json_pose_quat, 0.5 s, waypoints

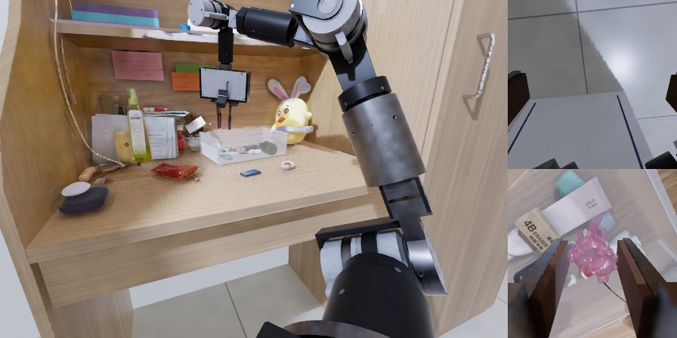R 551 -672 115, 16 -13 -98, 93 36 10, 26. L 328 266 -100, 0 6 -100, -71 70 4, 74. Base. Head -62 17. Camera 92 -40 215, 46 -83 -31, -87 -49 -1
{"right": {"position": [0.551, -0.672, 0.115], "rotation": [0.103, 0.564, 0.820, -0.007], "gripper": 0.026}, "left": {"position": [0.328, 0.266, -0.100], "rotation": [0.013, -0.385, 0.923, 0.025], "gripper": 0.074}, "base": [0.000, 0.000, 0.000], "head": [-1.081, 0.299]}

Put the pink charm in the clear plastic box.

{"right": {"position": [0.554, -0.674, 0.104], "rotation": [0.102, 0.566, 0.818, -0.008], "gripper": 0.019}, "left": {"rotation": [0.013, -0.385, 0.923, 0.024]}, "head": [-1.078, 0.299]}
